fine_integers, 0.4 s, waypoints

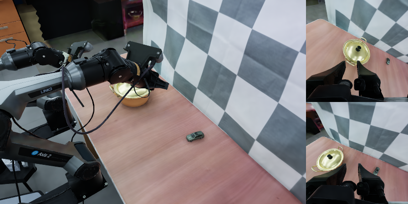R 282 -65 230, 69 33 -65, 45 -89 2, 33. L 183 151 161, 77 -3 -64, 28 -88 38, 33. Camera -15 -541 645, 40 63 -67, 85 -53 0
28180,-6466,23001,-26284,-6294,-12176,3286,18340,15140,16113,25780,6196,11960,3279

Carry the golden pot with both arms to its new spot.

35987,1023,16179,-25666,-9595,-6833,3205,18801,14199,15085,24902,12816,7231,3173
